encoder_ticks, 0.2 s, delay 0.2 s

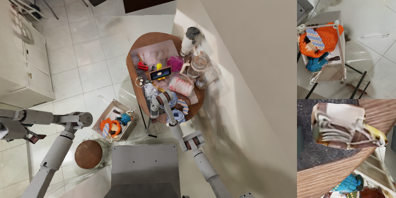R joints 142 -104 -110 -79 10 131 121, 441 -75 9, 0 0 -100, -100 1 0, 71. L joints -157 -102 70 -116 94 157 -47, 335 471 286, -1 0 -100, 66 75 0, 78. Camera 284 -37 958, 27 -1 -96, -3 -100 0
3659,869,793,1146,2166,3543,3421,71,264,893,2847,726,3122,3836,1517,78

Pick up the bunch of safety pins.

3665,889,768,1147,2210,3532,3449,72,264,893,2847,726,3122,3837,1517,78
